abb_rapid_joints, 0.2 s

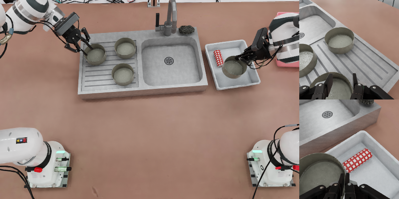R joints 2 4 2 -146 75 148 -125, 485 -424 130, 28 53 -80, 89 -46 1, 7. L joints 7 22 -12 -111 -34 104 139, 496 346 187, -40 -59 -70, -81 59 -2, 41. Camera -99 33 1037, 36 1 -93, 0 -100 -1
T_ROB_R: MoveAbsJ [2.1,4.1,1.8,-146.3,74.8,147.9,-125.0], vmax, fine, tool0;
T_ROB_R: g_MoveTo 7.2;
T_ROB_L: MoveAbsJ [6.7,22.3,-11.8,-111.0,-33.7,104.0,138.6], vmax, fine, tool0;
T_ROB_L: g_MoveTo 40.7;

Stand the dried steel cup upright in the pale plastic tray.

T_ROB_R: MoveAbsJ [1.8,4.6,1.9,-145.8,74.5,147.3,-125.3], vmax, fine, tool0;
T_ROB_R: g_MoveTo 0.4;
T_ROB_L: MoveAbsJ [7.4,25.6,-10.7,-106.7,-30.1,100.9,139.8], vmax, fine, tool0;
